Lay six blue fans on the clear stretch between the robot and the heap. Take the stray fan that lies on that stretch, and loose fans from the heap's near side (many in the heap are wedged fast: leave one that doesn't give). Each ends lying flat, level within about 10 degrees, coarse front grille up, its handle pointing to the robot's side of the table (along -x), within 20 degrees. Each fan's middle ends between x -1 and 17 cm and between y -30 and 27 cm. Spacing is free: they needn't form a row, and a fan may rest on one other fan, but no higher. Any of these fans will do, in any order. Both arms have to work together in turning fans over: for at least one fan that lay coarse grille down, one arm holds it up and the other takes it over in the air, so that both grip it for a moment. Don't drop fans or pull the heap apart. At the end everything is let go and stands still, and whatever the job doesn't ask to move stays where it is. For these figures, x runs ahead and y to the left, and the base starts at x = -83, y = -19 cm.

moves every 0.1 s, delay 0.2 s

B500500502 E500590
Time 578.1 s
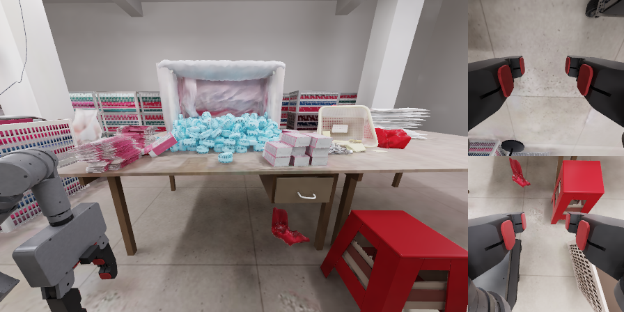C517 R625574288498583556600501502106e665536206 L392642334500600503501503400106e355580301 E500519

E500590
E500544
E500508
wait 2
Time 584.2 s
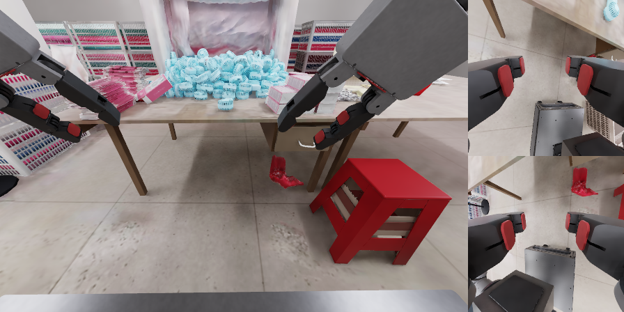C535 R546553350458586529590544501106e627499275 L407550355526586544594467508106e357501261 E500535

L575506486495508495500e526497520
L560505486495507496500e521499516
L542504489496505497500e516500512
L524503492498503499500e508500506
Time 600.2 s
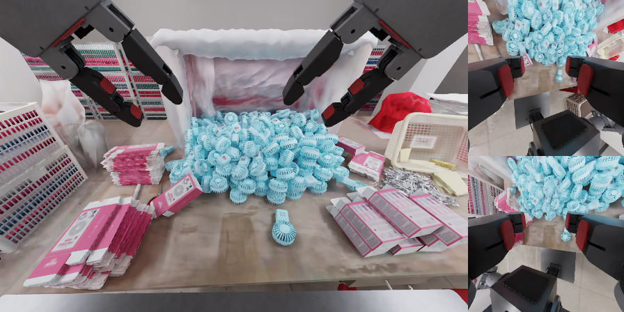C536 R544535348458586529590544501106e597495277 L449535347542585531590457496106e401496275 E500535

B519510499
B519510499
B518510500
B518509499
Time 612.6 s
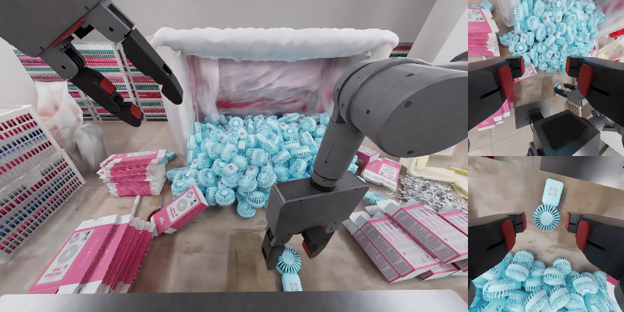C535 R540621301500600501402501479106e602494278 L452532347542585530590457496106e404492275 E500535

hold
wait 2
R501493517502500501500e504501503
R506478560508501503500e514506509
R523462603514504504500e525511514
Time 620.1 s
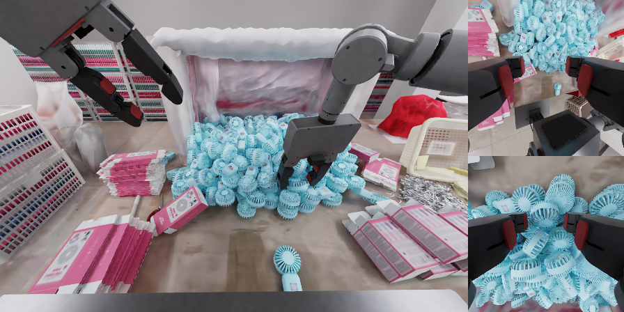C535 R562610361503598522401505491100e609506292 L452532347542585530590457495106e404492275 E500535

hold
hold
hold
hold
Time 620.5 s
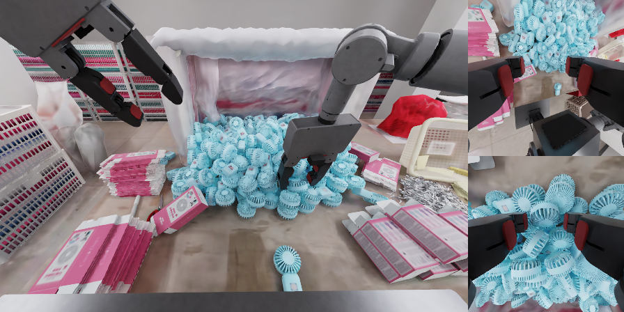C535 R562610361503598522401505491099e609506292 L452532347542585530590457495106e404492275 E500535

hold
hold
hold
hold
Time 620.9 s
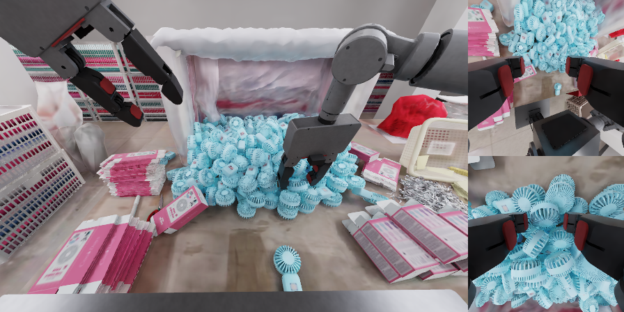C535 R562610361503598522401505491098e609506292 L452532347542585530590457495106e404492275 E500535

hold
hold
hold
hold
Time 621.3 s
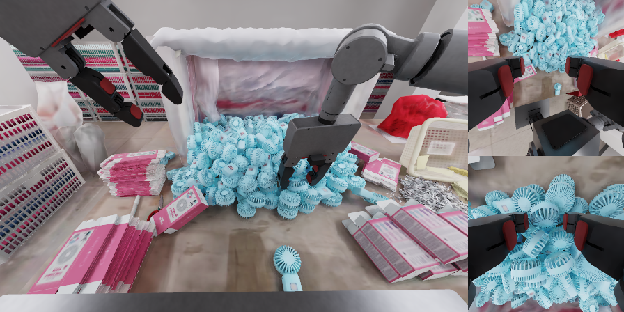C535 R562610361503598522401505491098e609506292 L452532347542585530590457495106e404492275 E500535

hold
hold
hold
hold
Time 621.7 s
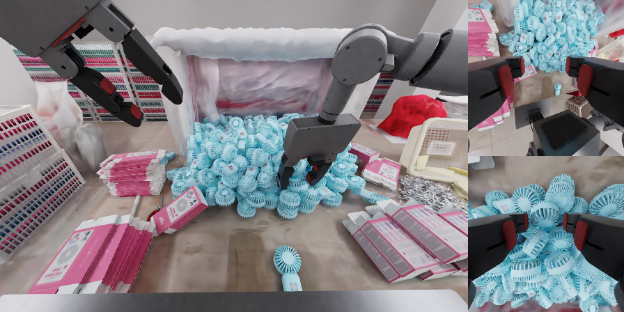C535 R562610361503598522401505491098e609506292 L452532347542585530590457495106e404492275 E500535

hold
hold
hold
hold
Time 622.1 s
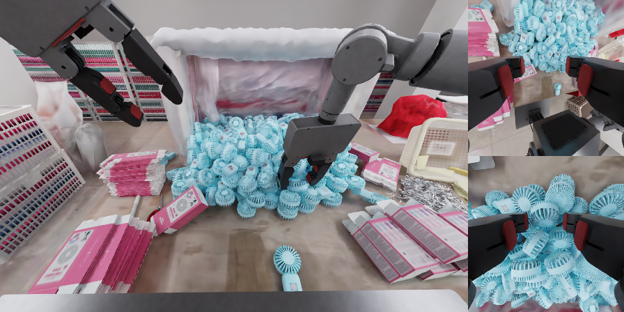C535 R562610361503598522401505491099e609506292 L452532347542585530590457495106e404492275 E500535

hold
hold
hold
hold
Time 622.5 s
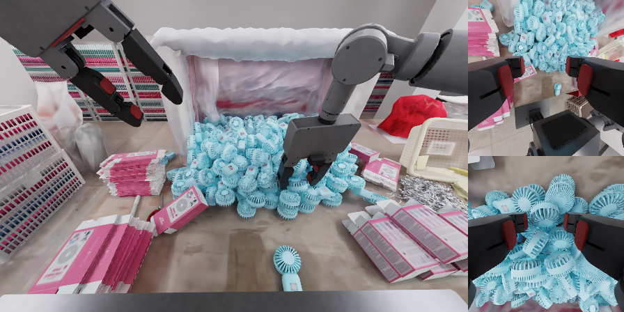C535 R562610361503598522401505491100e609506292 L452532347542585530590457495106e404492275 E500535

hold
hold
hold
hold
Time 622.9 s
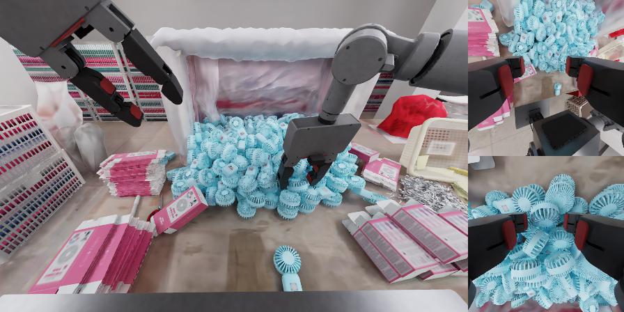C535 R562610361503598522401505491100e609506292 L452532347542585530590457495106e404492275 E500535

hold
hold
hold
hold
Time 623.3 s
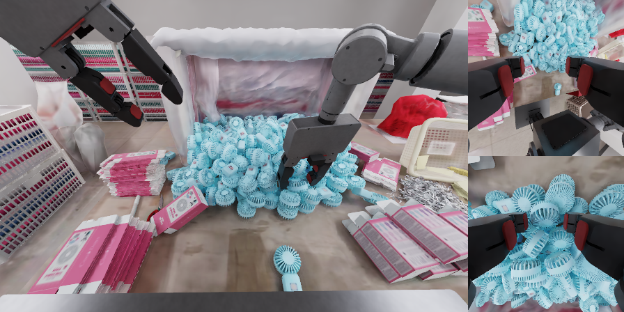C535 R562610361503598522401505491099e609506292 L452532347542585530590457495106e404492275 E500535

hold
hold
hold
R501498496496495502500
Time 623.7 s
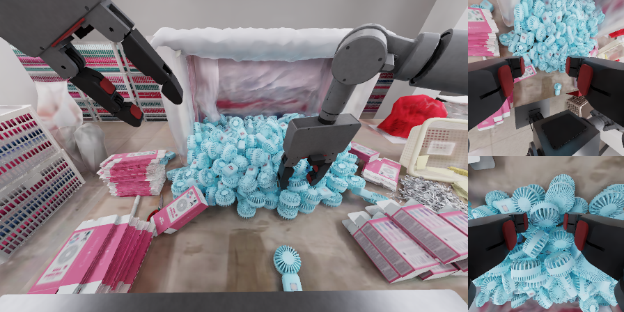C535 R562610361503598522401505491098e609506292 L452532347542585530590457495106e404492275 E500535

R503497493491489503500
R502503495494493502500
R500508500
R500508501
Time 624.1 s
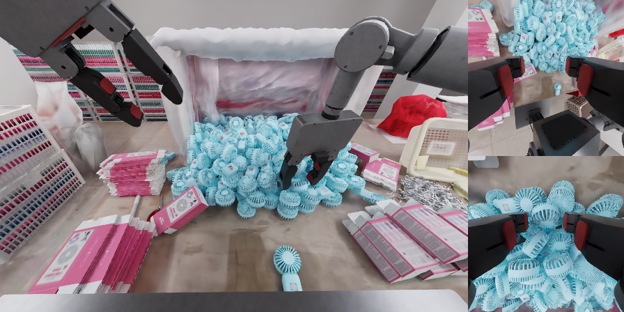C535 R563609360499599515402502483097e610508294 L452532347542585530590457496106e404492275 E500535

R500507501
R499506499500498499460
R500500500500500500500
R500500500500500500538
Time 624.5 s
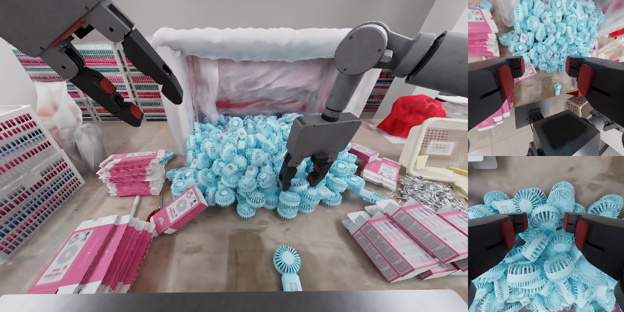C535 R562611360499599515401501484083e610509295 L452532347542585530590457495106e404492275 E500535

R498498500500500500540
R499499500500500500509
R500500500500500500509
hold
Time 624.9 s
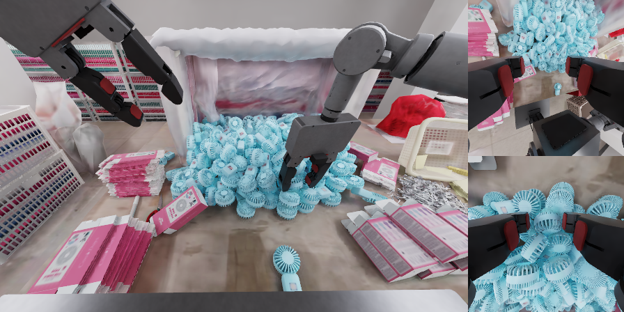C535 R561611360498599515401501483096e610509295 L452532347542585530590457496106e404492275 E500535

hold
hold
hold
hold
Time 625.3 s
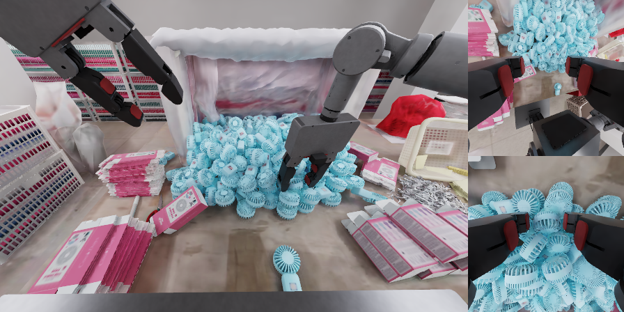C535 R561611360498599515401501483097e610509295 L452532347542585530590457495106e404492275 E500535

R500499500501500500500
R500498500503500500500
R500498500503500500500
R500498499503500500500
R500497499504500501500
R499497500504500501500
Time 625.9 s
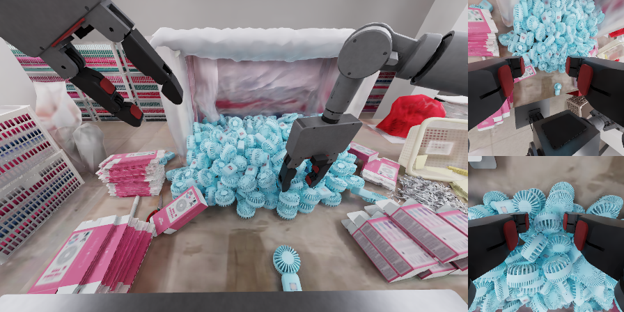C535 R562611359499598517401502483097e612508293 L452532347542585530590457495106e404492275 E500535

R499497501503500500500
R500497500503499500500
R500498499503499500500
R500498499503500500500
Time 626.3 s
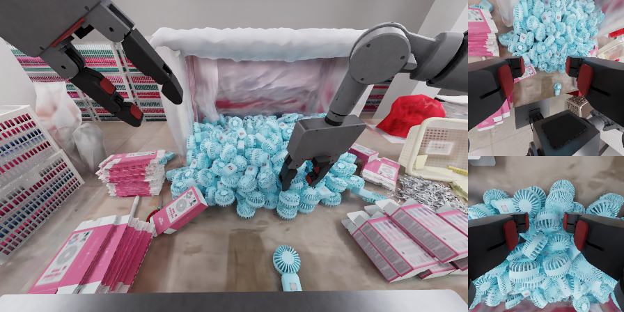C535 R562610359498597522402502483097e615505290 L452532347542585530590457496106e404492275 E500535

R499497500503500500500
hold
R499500500507500500500
R499501500513499501500
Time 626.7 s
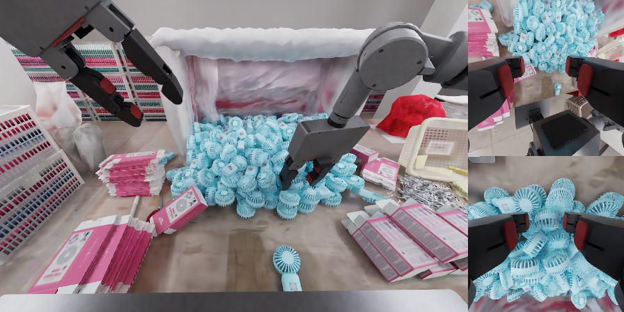C535 R562609359498596526402503482097e618503287 L452532347542585530590457495106e404492275 E500535

R499501499515498501500
R499499502515499500500
R498499502515499500500
R498499502515498501500
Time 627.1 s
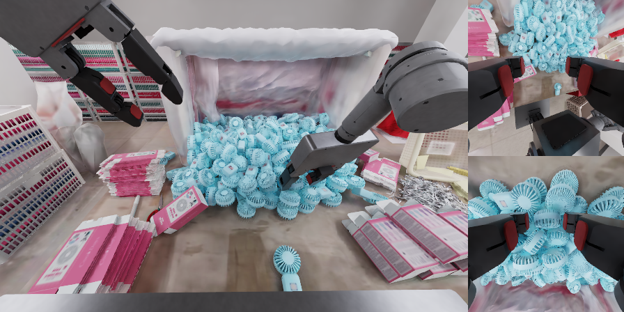C535 R562609360497590543402505482097e623499280 L452532347542585530590457495106e404492275 E500535

R499501500509498500500
R499502500e496495494
R499502501
R499502500
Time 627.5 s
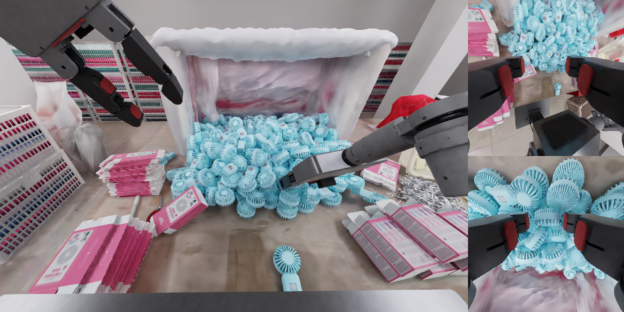C535 R561609360496582557402508482097e625495273 L452532347542585530590457495106e404492275 E500535

R500502500
R500503500
R500503500
R499502500e495496496
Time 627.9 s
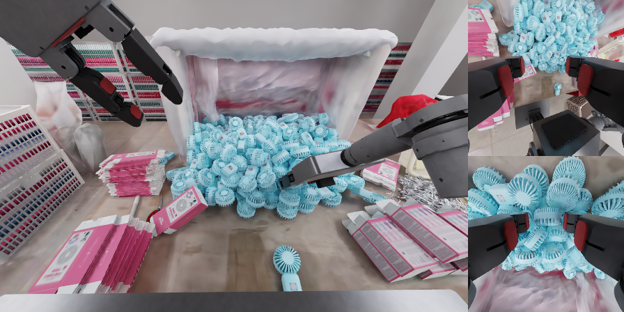C535 R561610361496582557402508482097e624495272 L452532347542585530590457495106e404492275 E500535

R499503500e494495495
R499503500
R500502500
R500502500
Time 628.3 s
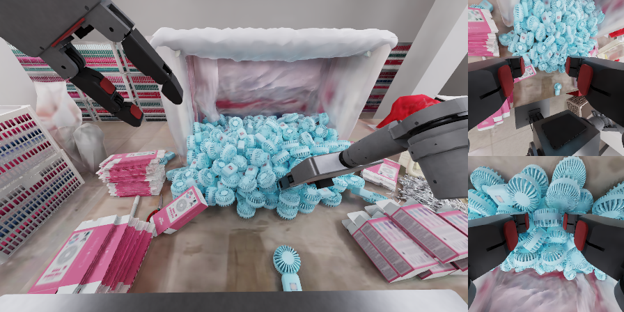C535 R561611361496582557402508482097e623494272 L452532347542585530590457495106e404492275 E500535

R500503500
R500503500
R500502500e495496496
R499502500e494495495
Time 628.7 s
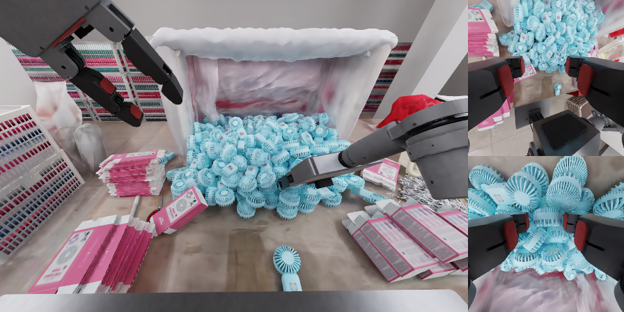C535 R561611362496582557402508482097e622494272 L452532347542585530590457495106e404492275 E500535

R499503500
R500503500
R500502500
R500500500
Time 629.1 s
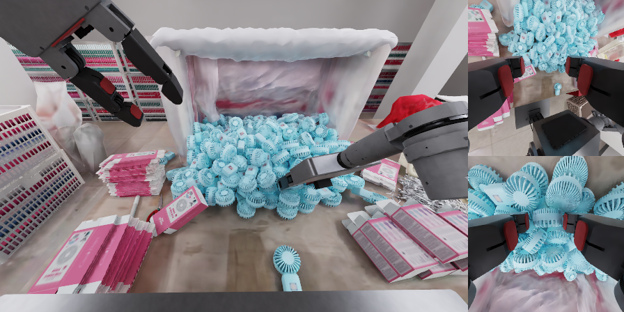C535 R561612362496582557402508482097e621493271 L452532347542585530590457495106e404492275 E500535

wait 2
R500500498
R500499497
R500499498
hold
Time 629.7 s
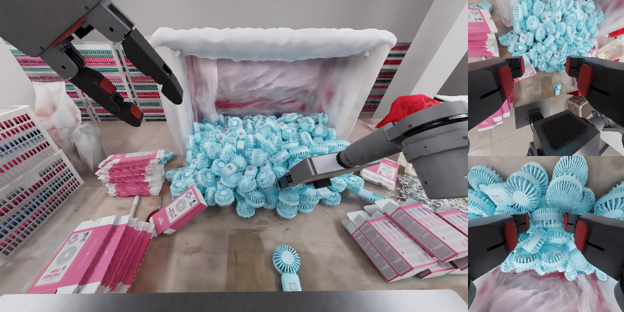C535 R561612363496582557402508482098e621493271 L452532347542585530590457495106e404492275 E500535

hold
hold
hold
hold
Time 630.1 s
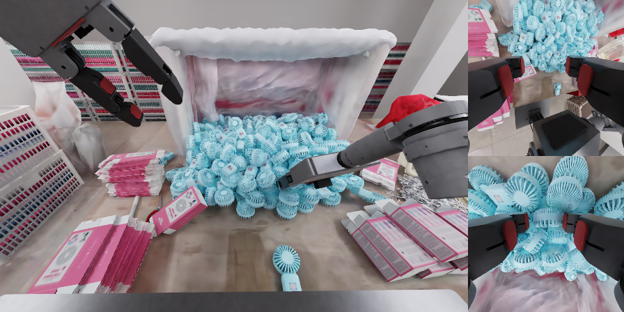C535 R561612362496582557402508482097e621493271 L452532347542585530590457495106e404492275 E500535

hold
hold
hold
hold
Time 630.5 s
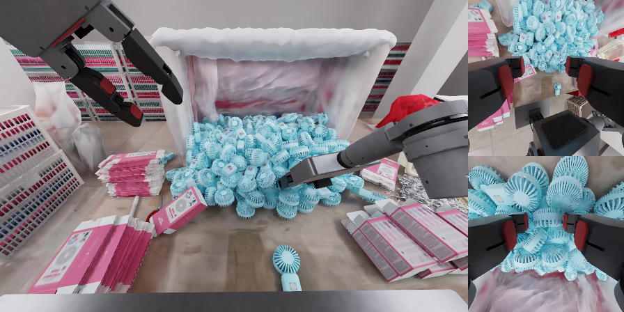C535 R561612362496582557402508482098e621493271 L452532347542585530590457495106e404492275 E500535

hold
hold
hold
hold
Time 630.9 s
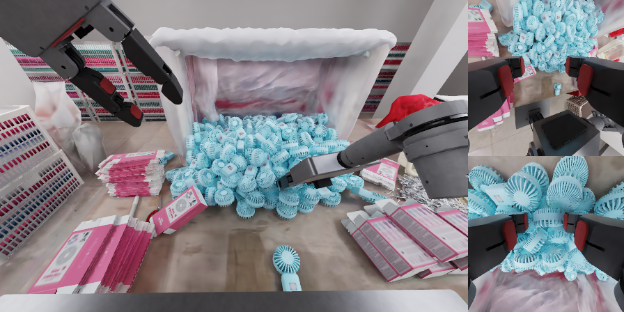C535 R561612362496582557402508482099e621493271 L452532347542585530590457495106e404492275 E500535

hold
hold
hold
hold
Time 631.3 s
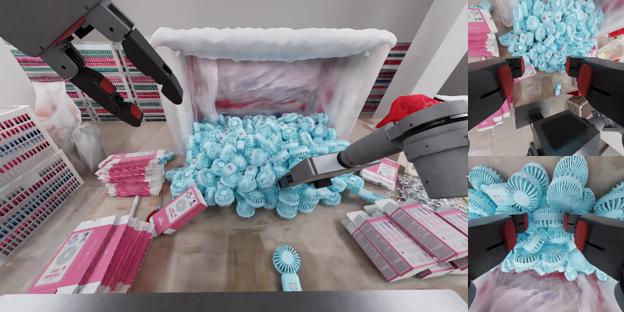C535 R561612362496582557402508482098e621493271 L452532347542585530590457495106e404492275 E500535

hold
hold
hold
hold
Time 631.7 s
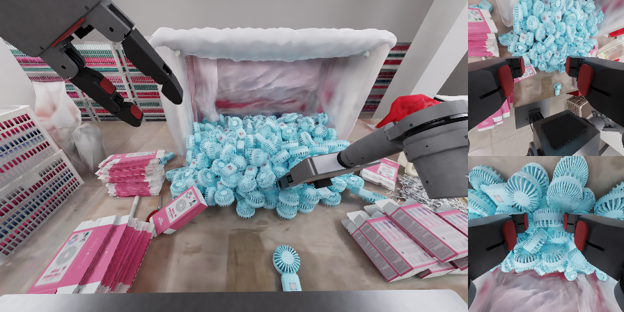C535 R561612362496582557402508482096e621493271 L452532347542585530590457495106e404492275 E500535

hold
hold
hold
hold
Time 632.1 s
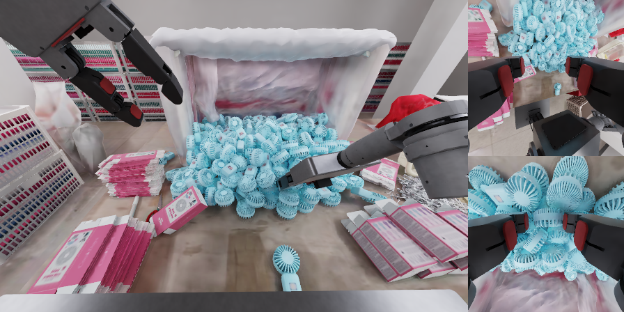C535 R561612362496582557402508482095e621493271 L452532347542585530590457495106e404492275 E500535

hold
hold
hold
hold
